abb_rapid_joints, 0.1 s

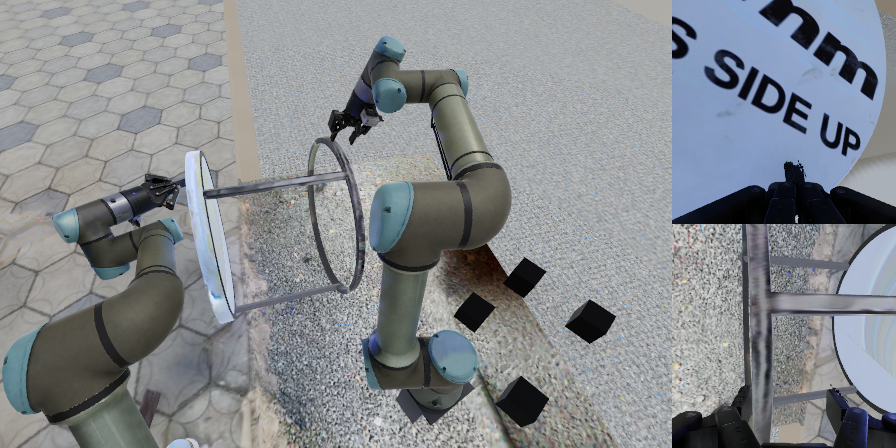R joints 59 -74 72 -93 -68 -14, 660 -377 668, 27 29 -92, 22 91 35, 64. L joints 87 -45 72 -173 -152 53, 802 105 614, 35 -90 -26, 90 24 36, 1. Camera -69 118 1321, 53 -34 -77, -54 -84 0
T_ROB_R: MoveAbsJ [58.6,-74.5,71.8,-93.2,-67.8,-13.9], vmax, fine, tool0;
T_ROB_R: g_MoveTo 63.9;
T_ROB_L: MoveAbsJ [87.0,-45.0,72.0,-173.2,-152.3,53.4], vmax, fine, tool0;
T_ROB_L: g_MoveTo 0.7;

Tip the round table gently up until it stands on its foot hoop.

T_ROB_R: MoveAbsJ [58.2,-73.8,71.7,-92.7,-67.0,-13.8], vmax, fine, tool0;
T_ROB_R: g_MoveTo 63.3;
T_ROB_L: g_MoveTo 0.4;
